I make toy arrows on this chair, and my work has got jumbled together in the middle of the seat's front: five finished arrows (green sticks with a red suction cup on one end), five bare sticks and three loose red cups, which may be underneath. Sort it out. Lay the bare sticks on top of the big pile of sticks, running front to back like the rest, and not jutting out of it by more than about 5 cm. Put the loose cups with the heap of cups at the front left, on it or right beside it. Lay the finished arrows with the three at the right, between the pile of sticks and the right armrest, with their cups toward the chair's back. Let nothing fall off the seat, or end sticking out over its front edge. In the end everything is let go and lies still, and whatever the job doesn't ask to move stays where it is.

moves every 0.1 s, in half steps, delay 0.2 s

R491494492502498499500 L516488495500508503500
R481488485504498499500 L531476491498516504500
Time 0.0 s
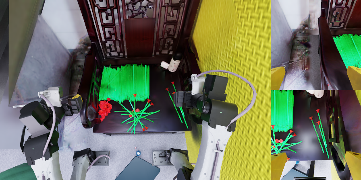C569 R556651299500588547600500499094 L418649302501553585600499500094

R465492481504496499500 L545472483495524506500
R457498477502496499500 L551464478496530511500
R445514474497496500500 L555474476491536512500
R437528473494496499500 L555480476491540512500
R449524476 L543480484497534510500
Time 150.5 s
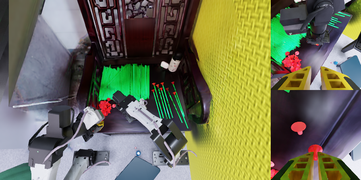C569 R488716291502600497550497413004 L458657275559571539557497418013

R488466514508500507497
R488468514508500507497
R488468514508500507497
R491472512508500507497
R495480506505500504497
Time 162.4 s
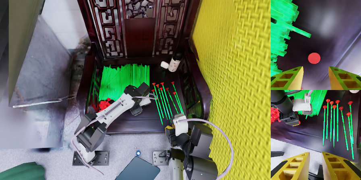C569 R535668269473575560595510530018 L493714301500600499545499411037

hold
hold
L500506500
L497514500
L496520501498502501500
L494522499498504501500
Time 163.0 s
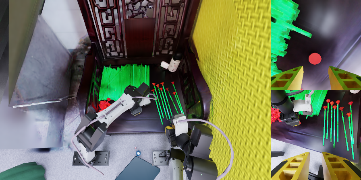C569 R535667269473575560595510530018 L493716301501600500546499411037

L497522500
L497520500
L499518498
L499512498
L500512500
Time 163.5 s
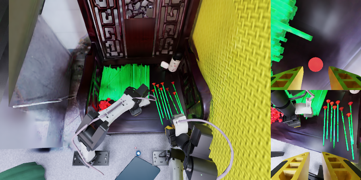C569 R535667269473575561595510530018 L493720301500600499546499411037

L501512502
L501514502
L500512500
L500506500
hold
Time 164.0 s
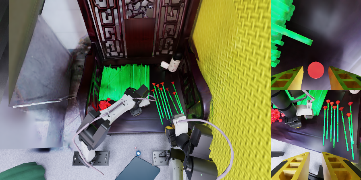C569 R535667269473575561595510530018 L493722302500600499546499411037

hold
hold
L500500500500504500462
L500500500500504500462
L500500500500502500477
L500500500500502500477
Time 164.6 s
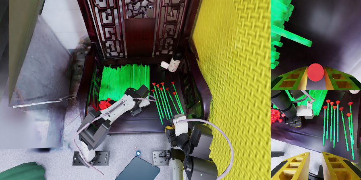C569 R535667269473575561595510530018 L493723301500600499545499411023

L500500500500500500477
L507474510505500496490
L516448518510500493490
L516432518510500493490
L516418518510500490490
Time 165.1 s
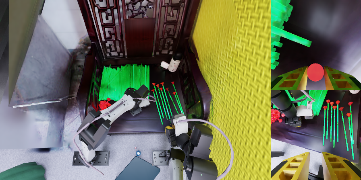C569 R535667269473575561595510530018 L493723301500600499544499410023

L513430513508500491490
L506444508506500495490
L504454505505500496490
L505458504505500496490
L510460510507500492490
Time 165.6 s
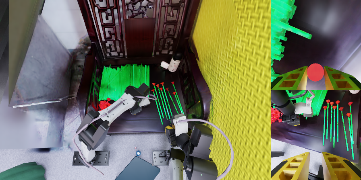C569 R535667269473575561595510529018 L492718301498600497544498410023

L513460513508500491490
L514460515508500491490
L513460513508498491490
L515460513508498491490
L511464511507498492490
L508474507506498495490
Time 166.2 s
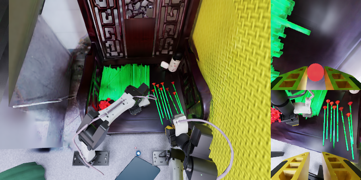C569 R535667269474575561595510529018 L492716301498600497544498410023

L502486503
hold
hold
hold
hold
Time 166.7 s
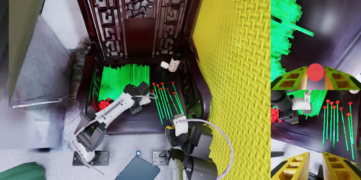C569 R535667269474575561595510529018 L493713302500600500544500410023

hold
L492492496502504499490
L481484495505508496490
L456486486503518498490
L433496475501528502490
L420512471500536503490
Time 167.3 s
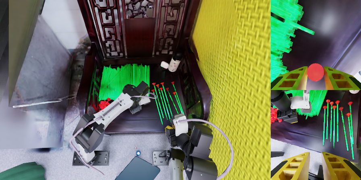C569 R535667269474575561595510529018 L491709301502600502543501410023

L414518467498540504490
L410518465496544505490
L412520467498546504490
L414524467498548504490
L418526465498548504490
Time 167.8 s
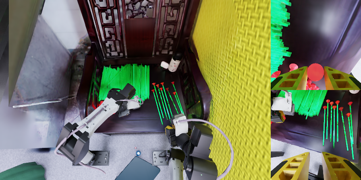C569 R535667269474575561595510529018 L474709297502600503526502403023

L420530465496548505490
L427534468496544505490
L444534473496538505490
L457540477496530505490
L468544482498524504490
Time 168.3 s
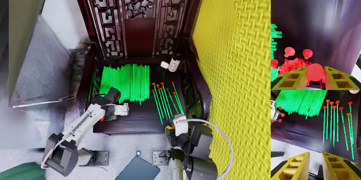C569 R535667269474575561595510529018 L460711293502600503506503400023

L473546481495518504490
L480534480495514504490
L487532483492510503490
L491534484492508503490
L491538482492506503490
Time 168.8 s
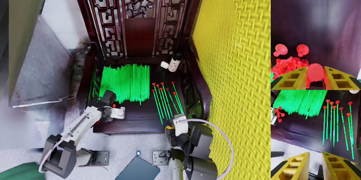C569 R535667269474575561595510529018 L455716292501600504496504400023

L489542479488506504490
L490544477488504504490
L490546480488504504490
L490544477486504505490
L490538477486504505490
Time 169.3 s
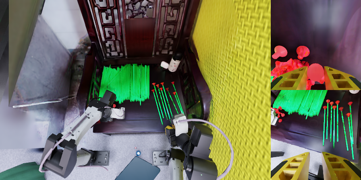C569 R535667269474575561595510529018 L455718292502600505495505400023

L490532477488504504490
L491530479490504503490
L491530479490504503490
L494524482492504503490
L497512490
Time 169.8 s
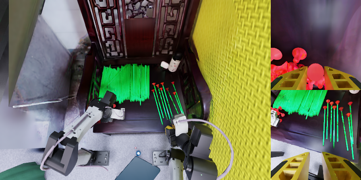C569 R535667269474575561595510529018 L454721290500600501495501400023

L499506496
hold
hold
hold
hold
